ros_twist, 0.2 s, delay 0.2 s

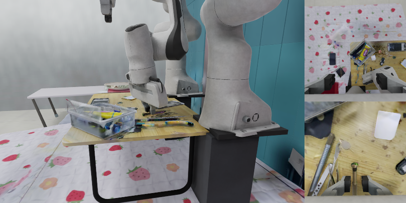R 201 102 18, -17 -8 -98, 38 -93 1, 21. L 325 250 302, 0 -1 -100, 0 -100 1, 78. Camera 297 720 198, -16 -96 -23, -99 17 0

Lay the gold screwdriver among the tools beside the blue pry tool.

right_twist: {linear: {x: 0.002, y: 0.000, z: -0.002}, angular: {x: 0.00, y: 0.00, z: 0.00}}
right_gripper: {position: 0.022}
left_twist: {linear: {x: 0.000, y: 0.000, z: 0.000}, angular: {x: 0.00, y: 0.00, z: 0.00}}
left_gripper: {position: 0.078}
